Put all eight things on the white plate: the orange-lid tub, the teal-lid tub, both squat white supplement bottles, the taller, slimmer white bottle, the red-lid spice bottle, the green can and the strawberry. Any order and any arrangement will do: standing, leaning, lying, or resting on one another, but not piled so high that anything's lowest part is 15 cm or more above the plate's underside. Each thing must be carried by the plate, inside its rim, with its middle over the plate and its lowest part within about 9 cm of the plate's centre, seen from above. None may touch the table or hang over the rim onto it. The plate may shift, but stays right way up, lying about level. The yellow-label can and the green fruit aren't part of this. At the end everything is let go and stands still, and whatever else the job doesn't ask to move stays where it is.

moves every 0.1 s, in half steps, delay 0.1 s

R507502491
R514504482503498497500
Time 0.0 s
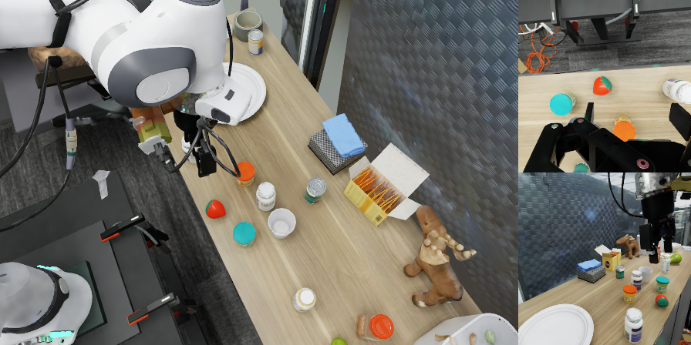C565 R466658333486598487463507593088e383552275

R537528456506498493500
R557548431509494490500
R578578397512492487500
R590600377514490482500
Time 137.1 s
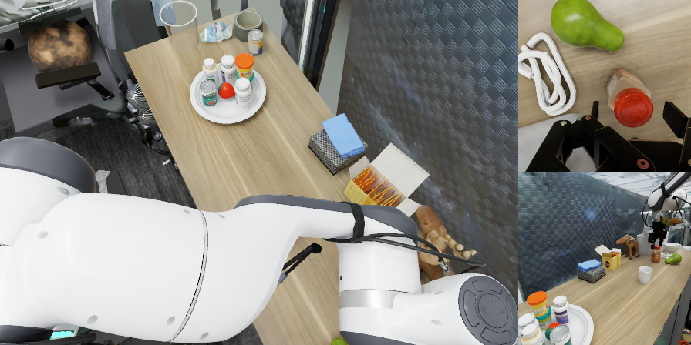C565 R555684256500600500482500598077e441578267

R494494500
R494494500
R493494498
R493494498
R493494498
R496494500
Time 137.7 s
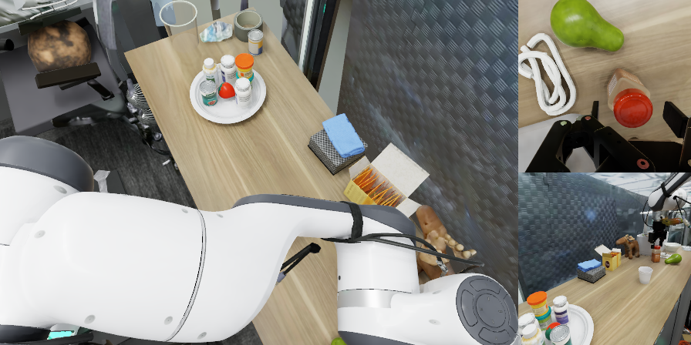C565 R554684256500600500482500598077e441578267

R496496500
R497496499
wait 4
R498498501500500500460
R498498501500500500460
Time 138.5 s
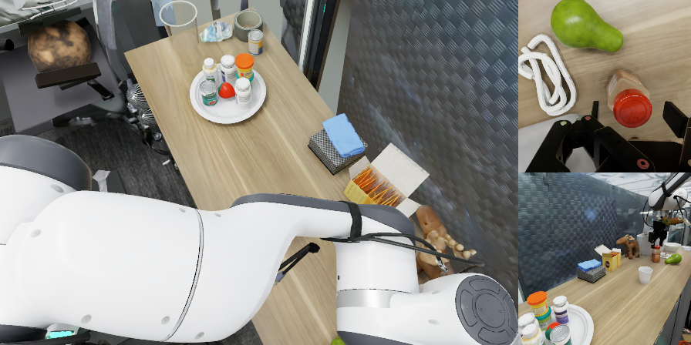C565 R554683256500600500482500598074e441578267

R498500501500500500460
R498500501500500500460
R500500500500500500460
R500500500500500500460
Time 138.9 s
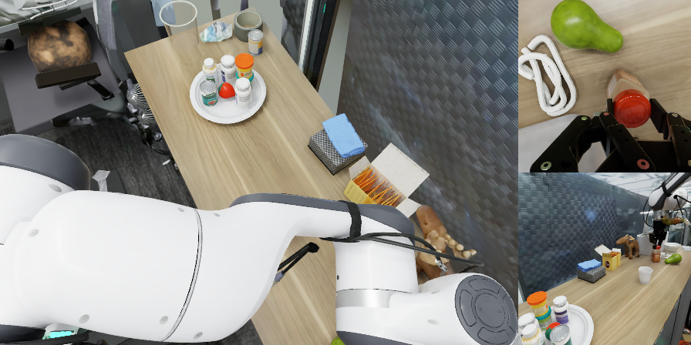C565 R554683256500600500482500598043e441577267

R500500500500500500460
R500500500500500500460
R500500500500500500460
hold
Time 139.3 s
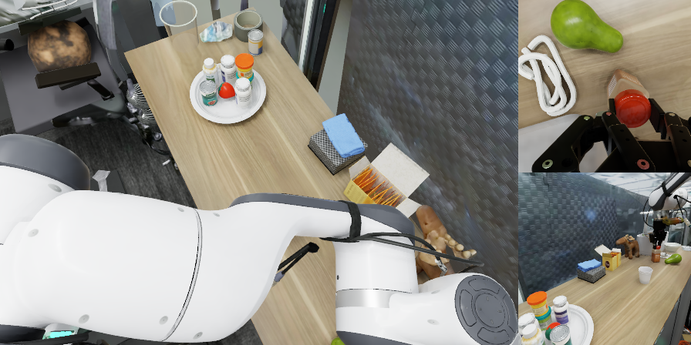C565 R554683256500600500482500598043e440577267

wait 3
R500486500
R500472500
R500434500
R498400501
R490374513
R482360524
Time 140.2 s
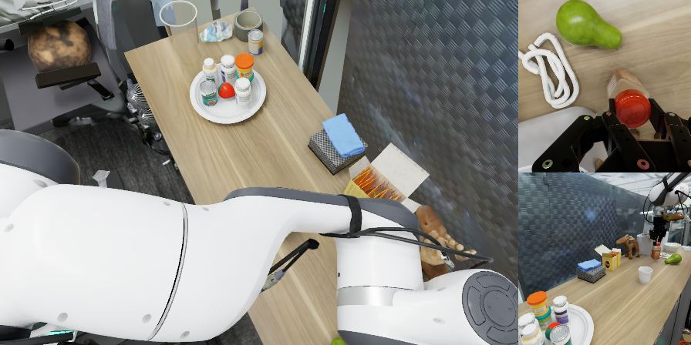C565 R554673256502600500483500598043e437574268

R463380559
R445406592
R426446625498498507490
R410478644498498507490
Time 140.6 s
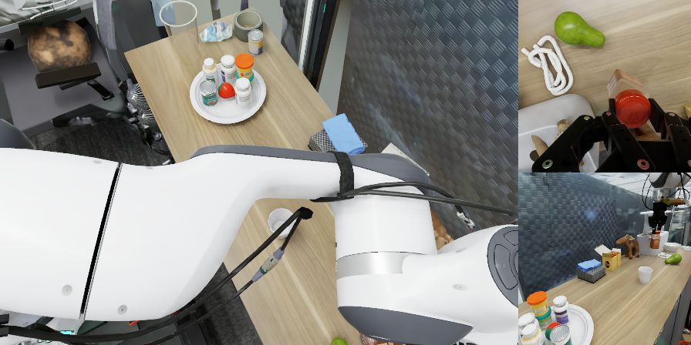C565 R550657267503600501483499599043e429568270

R399494650498498505490
R396500647
R399498644
R402496641
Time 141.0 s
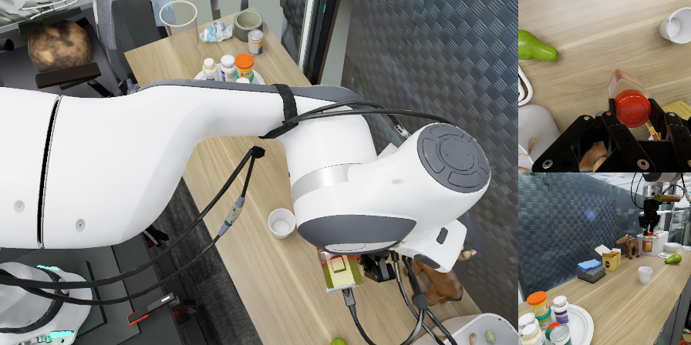C565 R536657292499600502482498598043e420562275

R406494639
R410494638
R412494639
R415494640
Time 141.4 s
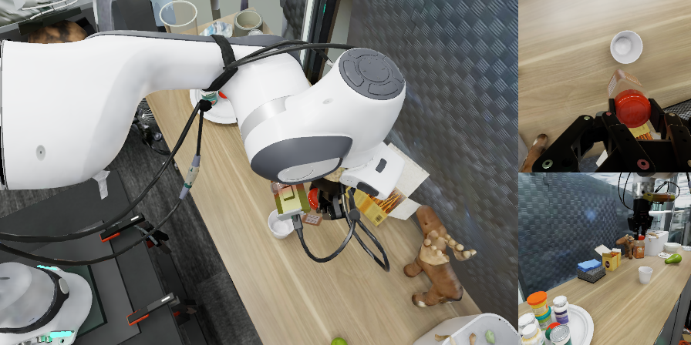C565 R522657316499600501482499598043e412558279

R417494641
R420494642
R422494642
R424494643
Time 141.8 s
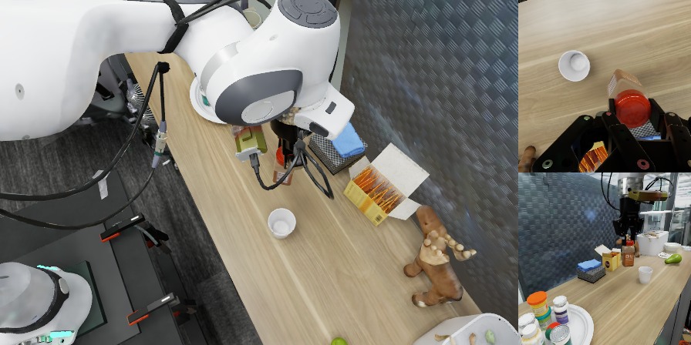C565 R506657342499600501482499598043e407557283

R424494643
R427494644
R428496648
R434496652
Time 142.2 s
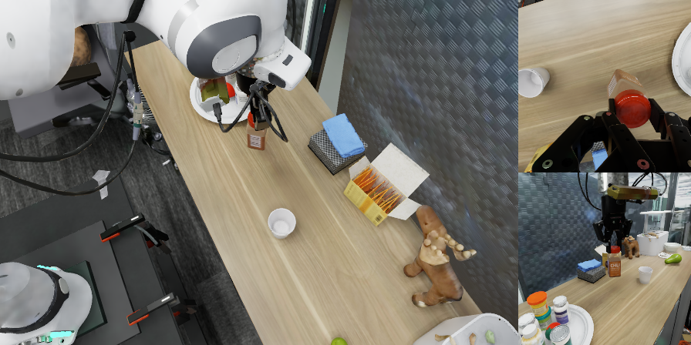C565 R493656361500600501482499598043e405557287

R439498659
R443500664
R448502655
R452504647
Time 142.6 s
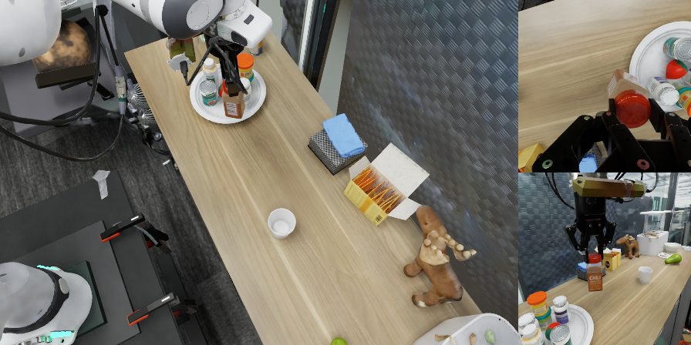C565 R480656384502600501482499598043e406559293

R469516613498502505490
R483524584496502506490
R502520549494502507490
R512512525495502504490
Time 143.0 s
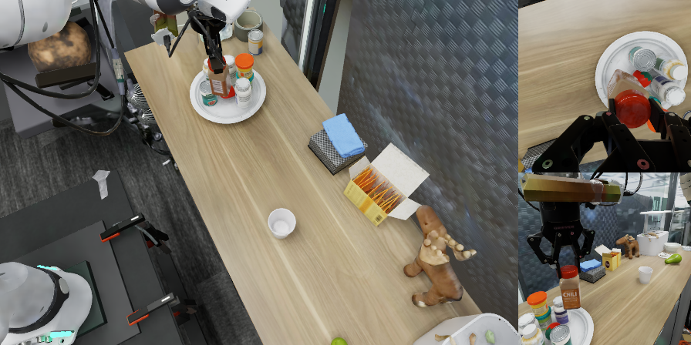C565 R473659398502600502482498598043e409562298

R517502515495500504490
R514496509
R512494508
R511494506
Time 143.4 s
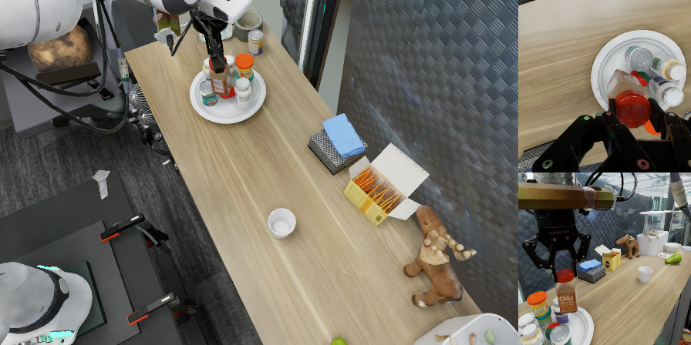C565 R474660399501600502482498598043e411563300

R508494505
R508496505494500502490
R509496507
R507496508
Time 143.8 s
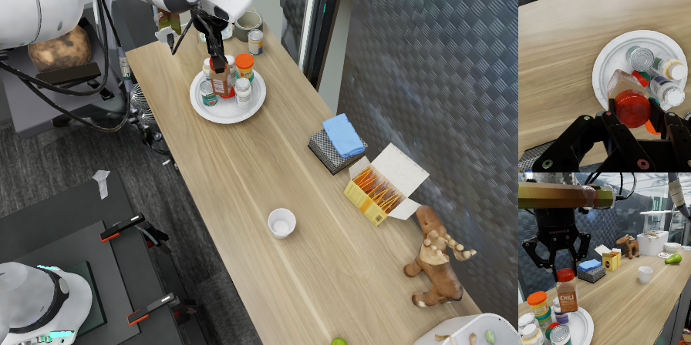C565 R474660399501600501482499598043e411563300

R507494508
R505494509
R505494509
R503496507
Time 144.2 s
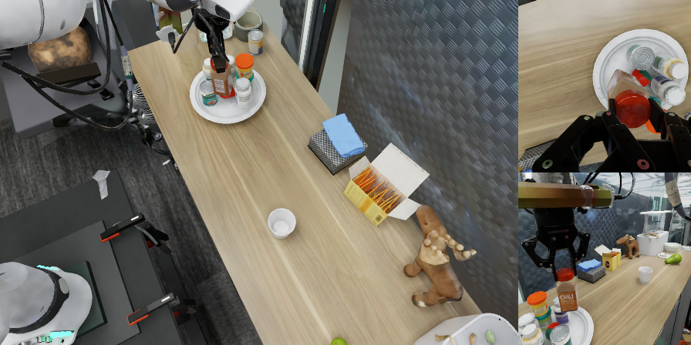C565 R475660399501600500483500598043e411564301

R503498507
R502498506
R502498506
R502498506
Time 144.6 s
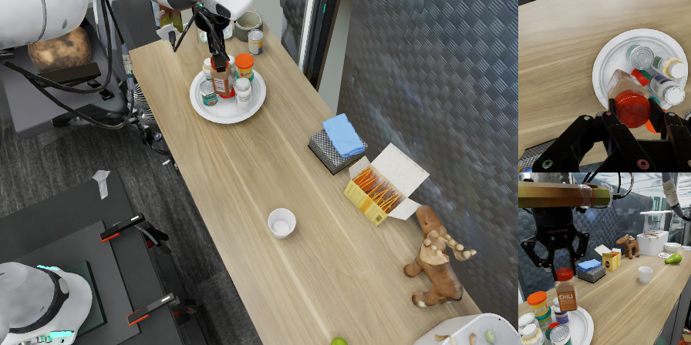C565 R475660399501600500483500598043e412564301

R501498504
R501498504
R501498504
R501498504
R501498504
R501498504
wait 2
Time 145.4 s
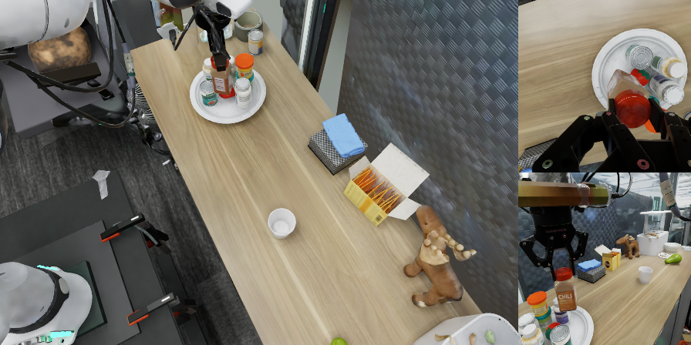C565 R475659400500600500483500598043e412564301

hold
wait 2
R501510497
R505520496
R505542496
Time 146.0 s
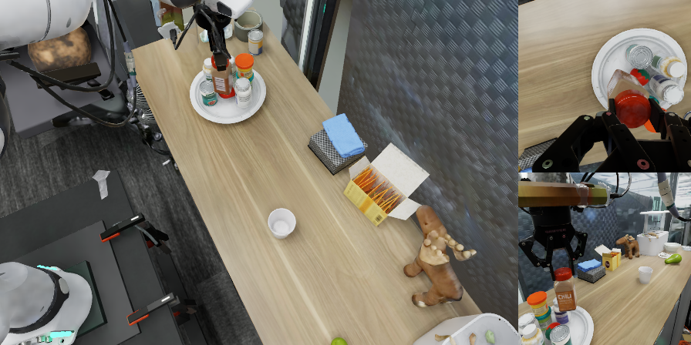C565 R475660400500600499482501598043e413565302

R503560497
R504574499
R504582500
R504580500
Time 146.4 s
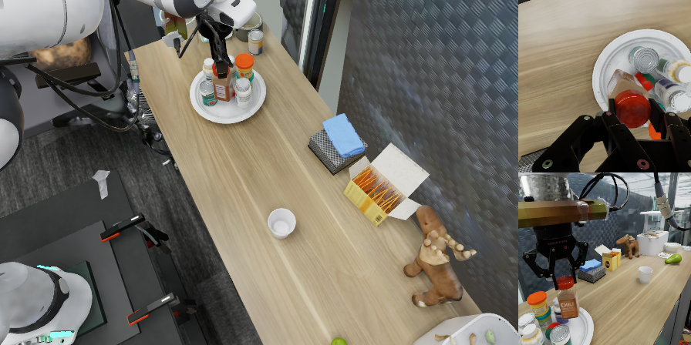C565 R475670400499600498482502598043e416567304

R506576498
R506562498
R507550497505500496490
R506536498505500496490
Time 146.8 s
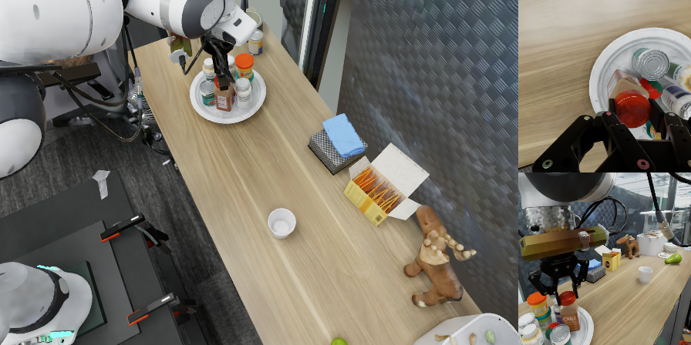C565 R475679400498600498482502598043e418569306

R506528498505500496490
R505518496505500496490
R505510496505500496490
R505506496505502496490
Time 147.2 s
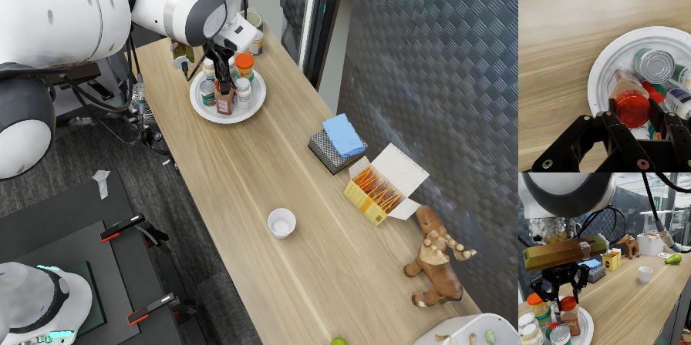C565 R475682400498600498482502598043e419570306

R505504496505500496490
R505504496505500496490
R505504496505500496490
R505504496505500496490
R505504496505500496490
R502504495
R500502494
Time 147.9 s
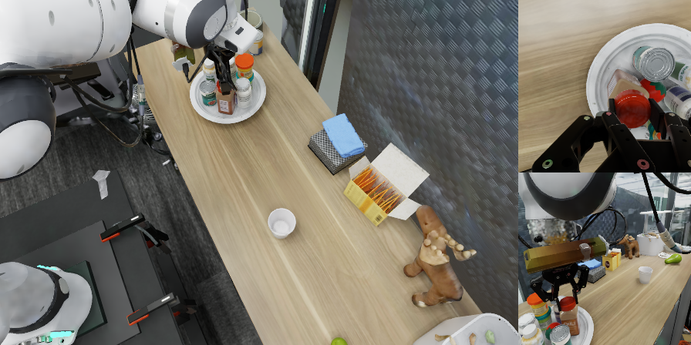C565 R476682400499600499482500598043e419570306

R499502492
R499502492
R500502494500500500526
R500502494500500500526
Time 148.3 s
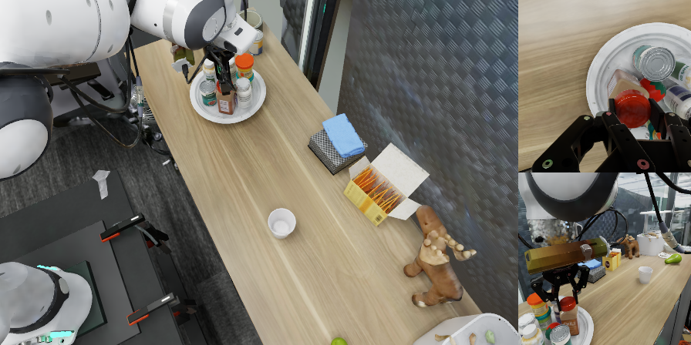C565 R476682400500600500482500598043e419570306

R500502494500500500526
R498500494500500500519
R497500497500500500511
R497498497
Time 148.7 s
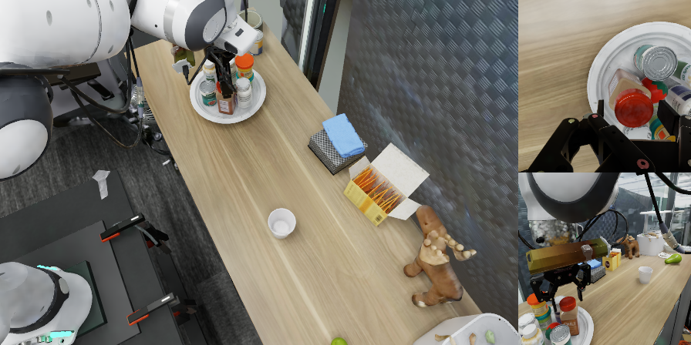C565 R476682400500600500482500598069e419570306

R497498497
R497498497
R497498497
R497498497
R497498497
R499498496
R499498496
R500484500
R501470504
R518436523
R531406542
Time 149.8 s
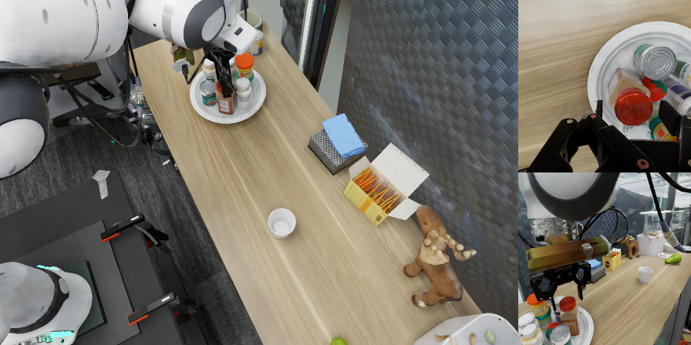C565 R477678401501600501482500598069e418569306

R541384555
R546376564
R535402551498500505500
R525434537498498507500
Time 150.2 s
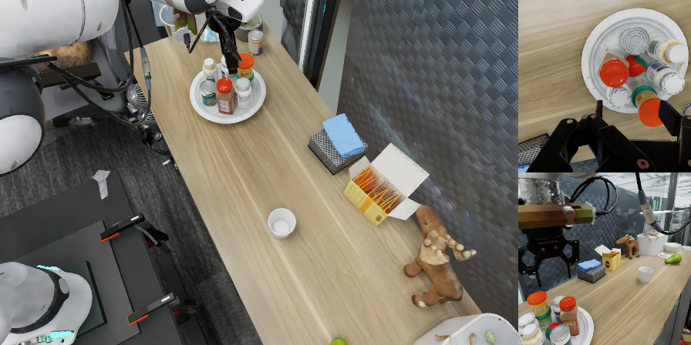C565 R482661407504600501483499599069e417570307

R516476524497498510500
R510498515497498510500
R506510510497496510500
R503510507497496508500
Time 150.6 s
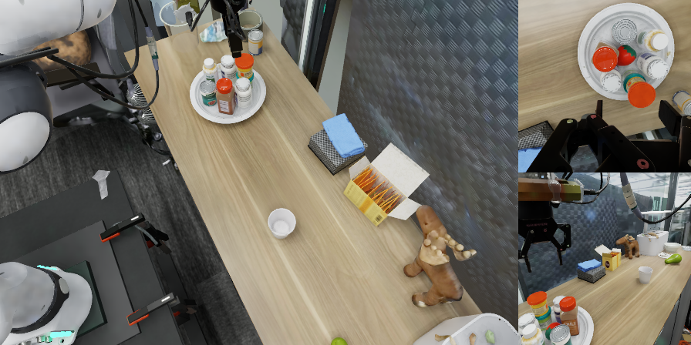C565 R484657409503600501484499599069e418571308

R500508506497496508500
R500504506497496508500
R502502506497496508500
R502502506497496508500
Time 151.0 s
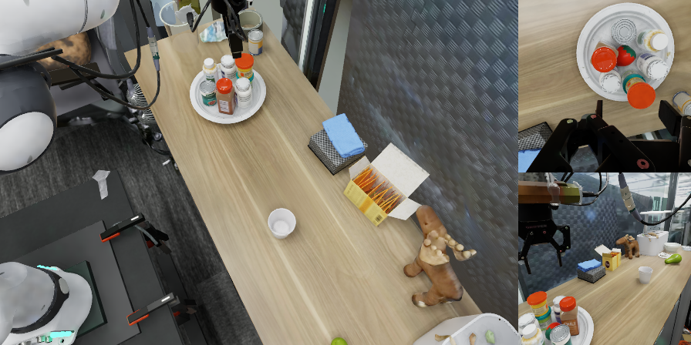C565 R484657410503600501484499599069e419571308

R502504506497496508500
R501504504497496508500
R501504504497496508500
R501504504497496508500
R501504504498496507500
R501504504498496507500
R501504504498496507500
R501504504498496507500
R501504504498496507500
R501504504498498507500
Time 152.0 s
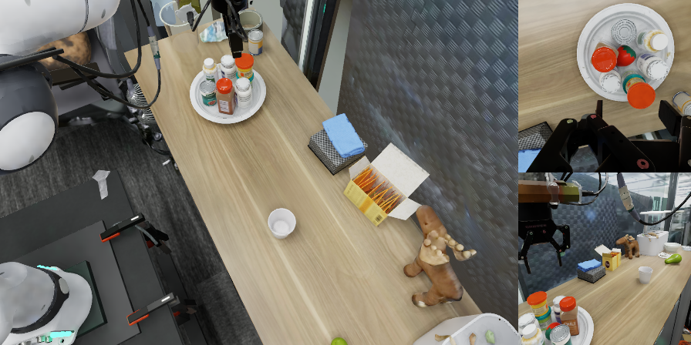C565 R484657410502600500483500599069e419572309

R502504506498498507500
R500502506
R500500504
R497500503
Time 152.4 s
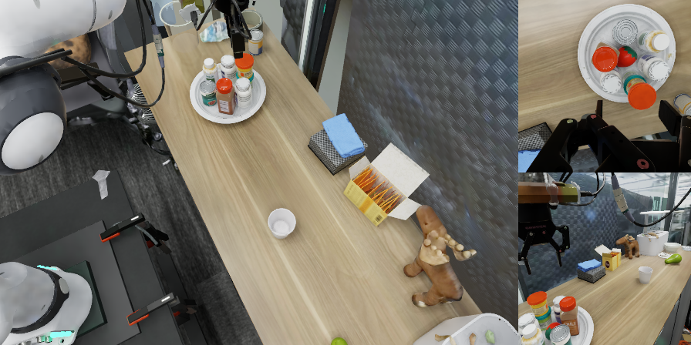C565 R485658410501600500483501598069e420573310

R495498504
R494498502
R494498502
R494498502
R494498502
R494498502
R496500501
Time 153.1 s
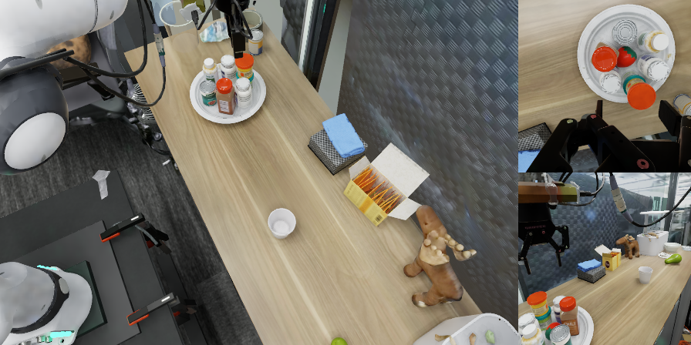C565 R484658410500600500482500598069e420573310

hold
hold
hold
hold
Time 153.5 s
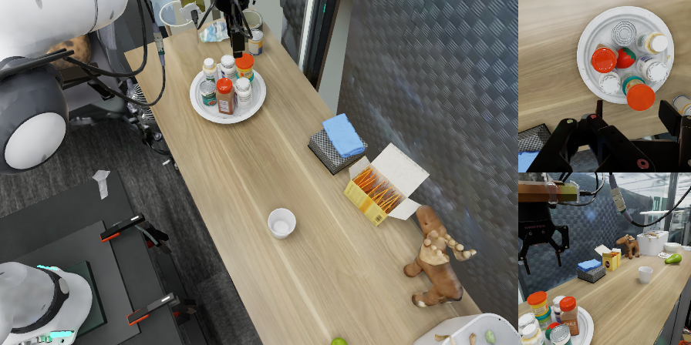C565 R484658410500600500482500598069e420573310

hold
hold
hold
hold
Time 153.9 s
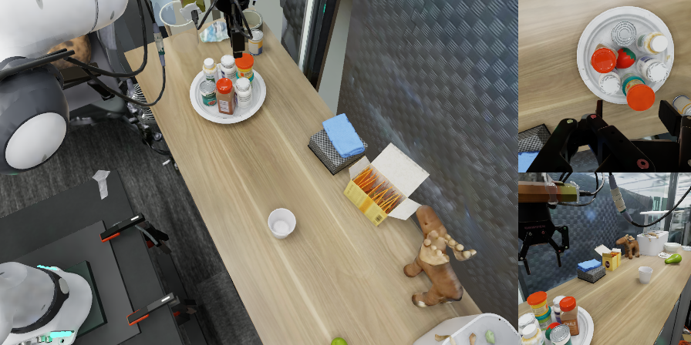C565 R484658410499600500482500598069e420573310

done
